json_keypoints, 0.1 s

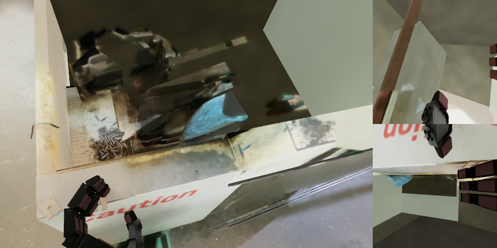R 448 -86 9, 60 16 -78, 72 32 62, 73, tips -29 89 164, -20 163 188, -18 189 166, -16 209 138. L 355 488 87, 79 1 -61, -61 -2 -79, 122, tips -34 -91 164, 69 -223 214, 64 -250 188, 61 -267 155. Camera 289 -115 700, 44 -25 -86, -26 -95 14
{"right": {"points": [376.0, -105.1, 102.8, 414.9, -100.5, -19.7, 481.4, -70.9, 37.5], "thumb": [-28.6, 89.2, 163.7], "index": [-20.0, 162.8, 188.0], "middle": [-18.4, 189.1, 166.1], "ring": [-16.2, 209.0, 138.3]}, "left": {"points": [259.7, 487.3, 160.4, 311.4, 486.4, 30.9, 398.0, 489.5, 143.4], "thumb": [-34.3, -91.1, 164.0], "index": [69.1, -222.8, 214.0], "middle": [64.5, -249.8, 188.4], "ring": [61.0, -266.7, 155.0]}}

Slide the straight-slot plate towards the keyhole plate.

{"right": {"points": [375.0, -103.6, 102.8, 413.6, -98.7, -19.7, 480.0, -69.4, 36.9], "index": [-19.8, 162.9, 188.1], "middle": [-18.3, 189.1, 166.1], "ring": [-16.1, 209.2, 138.5]}, "left": {"index": [68.7, -222.7, 214.0], "middle": [63.9, -249.6, 188.4], "ring": [60.7, -266.7, 155.0]}}
